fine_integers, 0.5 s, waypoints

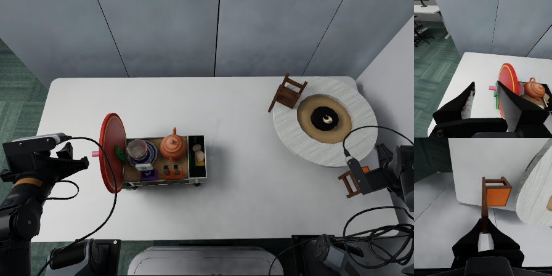R 170 -469 186, 7 -41 -91, 98 22 -2, 9. L 223 342 288, 81 14 -57, 16 -99 -1, 45. Camera 2 12 837, 41 -2 -91, -1 -100 1
17031,-46949,18610,17402,21878,-3976,894,22316,34221,28781,-27044,-2129,-14185,4528

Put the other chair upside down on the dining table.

18065,-50627,25004,17055,19972,-5003,0,22327,34244,28778,-27049,-2139,-14179,4550
